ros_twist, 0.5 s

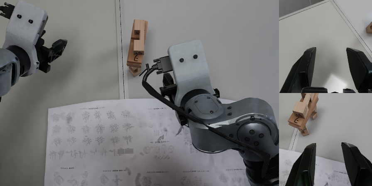R 343 -57 137, 69 23 -69, 33 -94 1, 32. L 399 180 117, 72 -26 -64, -35 -94 0, 42. Camera 117 -12 708, 31 3 -95, 10 -99 0

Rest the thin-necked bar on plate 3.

right_twist: {linear: {x: -0.002, y: -0.003, z: -0.001}, angular: {x: 0.00, y: 0.01, z: 0.01}}
right_gripper: {position: 0.033}
left_twist: {linear: {x: -0.001, y: -0.001, z: 0.000}, angular: {x: 0.00, y: 0.00, z: 0.00}}
left_gripper: {position: 0.042}
